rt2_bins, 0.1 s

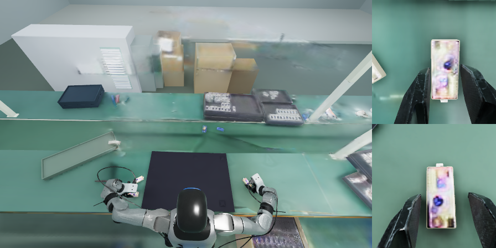R 257 -378 12, 59 35 -72, 51 -86 0, 46. L 165 359 17, 0 -38 -93, -100 -1 1, 27. Camera -100 32 1033, 64 1 -77, 3 -100 1

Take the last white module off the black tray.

0 128 128 128 128 128 128 113 128 128 128 127 128 128 111
